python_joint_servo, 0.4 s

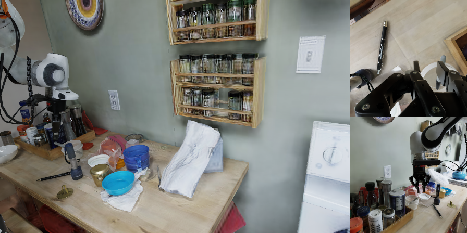R joints 9 9 26 -127 10 127 59, 389 322 140, -24 9 -97, 51 86 -5, 32. Camera -57 -631 517, 77 54 -34, 55 -83 -8
arm.servo_j([0.162, 0.155, 0.454, -2.216, 0.166, 2.215, 1.031])
arm.gripper.move(0.032)

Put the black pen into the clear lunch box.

arm.servo_j([0.239, -0.044, 0.509, -2.501, -0.018, 2.434, 1.354])
